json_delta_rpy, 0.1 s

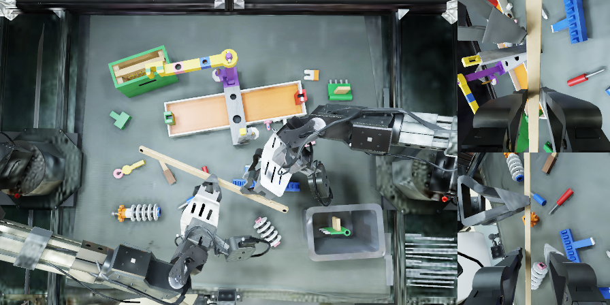R -27 -41 135, -49 47 -73, 70 -29 -65, 28. L -26 30 132, 65 -26 -71, -66 27 -70, 14. Camera -5 -7 717, 7 1 -100, 1 -100 0

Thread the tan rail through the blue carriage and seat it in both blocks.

{"right": {"position": {"x": -1.3, "y": 1.3, "z": -2.0}, "grip": 0.42}, "left": {"grip": 0.00}}
